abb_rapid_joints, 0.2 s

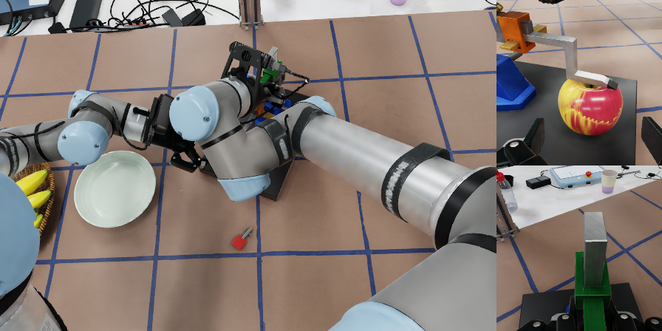R joints 121 -56 93 -159 -133 49, 660 -41 171, 66 -40 -64, -51 -86 0, 27. L joints -82 -122 -106 -74 29 125, 548 76 88, -13 -91 -40, -99 14 0, 89. Camera 171 -20 808, 41 4 -91, -2 -100 -5
T_ROB_R: MoveAbsJ [120.5,-55.9,93.1,-158.9,-132.7,49.0], vmax, fine, tool0;
T_ROB_R: g_MoveTo 27.5;
T_ROB_L: MoveAbsJ [-82.1,-121.7,-106.4,-74.0,29.2,124.8], vmax, fine, tool0;
T_ROB_L: g_MoveTo 88.6;

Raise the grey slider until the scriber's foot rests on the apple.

T_ROB_R: g_MoveTo 47.0;
